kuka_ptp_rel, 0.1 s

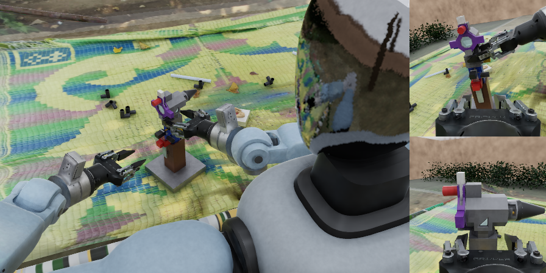R joints 2 59 -53 111 73 -9 55, 589 83 210, 88 41 -24, 42 -91 -1, 63. L joints -32 -3 84 -108 -60 -12 24, 487 206 187, 57 -75 -34, -82 -53 -22, 39. Camera -243 272 883, 71 -24 -66, -32 -95 0

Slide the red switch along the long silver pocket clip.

R: PTP_REL {A1 -0.20, A2 -0.57, A3 -0.10, A4 1.40, A5 -0.05, A6 -0.11, A7 1.04}
R: GRIP(63.6)
L: GRIP(39.3)
